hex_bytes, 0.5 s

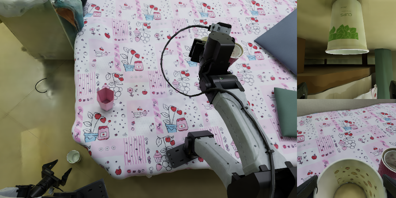R 253 451 429, 27 34 90, 96 -5 -27, 70. L -383 1028 45, 39 55 74, -89 2 46, 91. Camera 1161, 8 91 41, 100 -8 0

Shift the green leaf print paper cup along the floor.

80A8D186873A80983F4BA80080080080080080010D
